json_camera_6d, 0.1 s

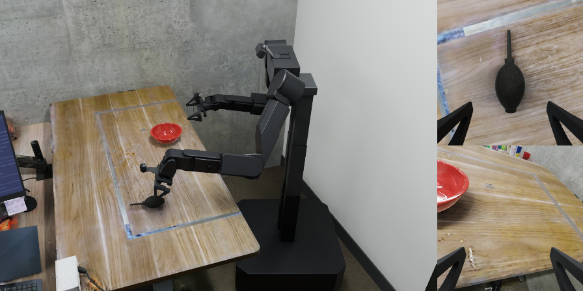R -164 -187 2333, -93 30 21, -12 -79 61, 99. L -252 183 1756, -41 78 48, -9 -55 83, 88. Base. Camera 1234, 0 -83 -56
{"right": {"position": [-0.164, -0.187, 2.333], "rotation": [-0.342, -0.542, -0.768, -0.117, -0.786, 0.607], "gripper": 0.099}, "left": {"position": [-0.252, 0.183, 1.756], "rotation": [-0.910, -0.295, -0.291, -0.085, -0.554, 0.828], "gripper": 0.088}, "base": [0.000, 0.000, 0.000]}

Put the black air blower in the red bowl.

{"right": {"position": [-0.164, -0.187, 2.333], "rotation": [-0.342, -0.542, -0.768, -0.116, -0.786, 0.607], "gripper": 0.099}, "left": {"position": [-0.262, 0.194, 1.762], "rotation": [-0.909, -0.279, -0.310, -0.106, -0.566, 0.817], "gripper": 0.090}, "base": [0.000, 0.000, 0.000]}
